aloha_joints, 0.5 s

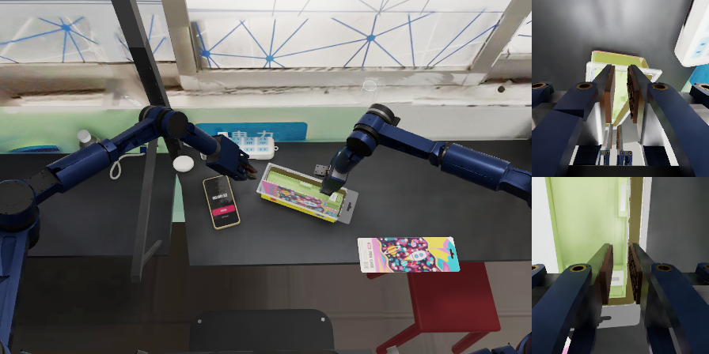R joints -5 59 -71 92 62 -16, 518 -181 76, 17 9 -98, 93 -34 13, 14. L joints 8 71 -49 54 -50 70, 551 30 93, 6 -51 -86, 99 -10 14, 11. Camera -18 16 1183, 46 -2 -89, -2 -100 2
[0.145, 1.241, -0.849, 0.951, -0.871, 1.229, 0.14, -0.086, 1.027, -1.234, 1.614, 1.091, -0.288, 0.19]

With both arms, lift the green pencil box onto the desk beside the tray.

[0.145, 1.245, -0.841, 0.946, -0.873, 1.230, 0.16, -0.113, 1.045, -1.206, 1.609, 1.080, -0.274, 0.18]
